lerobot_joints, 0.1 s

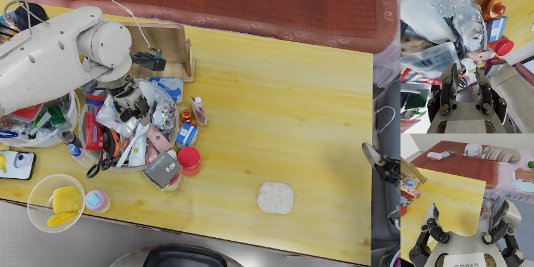R joints -107 -58 119 -127 -43 -16 48, 456 -342 237, 92 26 -29, 28 -96 1, 126. L joints -1 -54 18 -73 -28 4 -77, 445 196 137, -21 -20 -96, -36 -89 27, 39. Camera 172 2 890, 33 6 -94, 17 -98 0
{"right_j1.pos": -106.7, "right_j2.pos": -58.3, "right_j3.pos": 118.5, "right_j4.pos": -126.5, "right_j5.pos": -43.5, "right_j6.pos": -16.1, "right_j7.pos": 48.3, "right_grip.pos": 100, "left_j1.pos": -0.5, "left_j2.pos": -53.7, "left_j3.pos": 17.9, "left_j4.pos": -72.9, "left_j5.pos": -28.0, "left_j6.pos": 4.1, "left_j7.pos": -76.9, "left_grip.pos": 31}

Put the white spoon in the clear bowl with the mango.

{"right_j1.pos": -106.7, "right_j2.pos": -58.3, "right_j3.pos": 118.5, "right_j4.pos": -126.5, "right_j5.pos": -43.5, "right_j6.pos": -16.1, "right_j7.pos": 48.3, "right_grip.pos": 100, "left_j1.pos": -1.0, "left_j2.pos": -54.3, "left_j3.pos": 20.4, "left_j4.pos": -73.1, "left_j5.pos": -29.4, "left_j6.pos": 3.8, "left_j7.pos": -75.1, "left_grip.pos": 31}
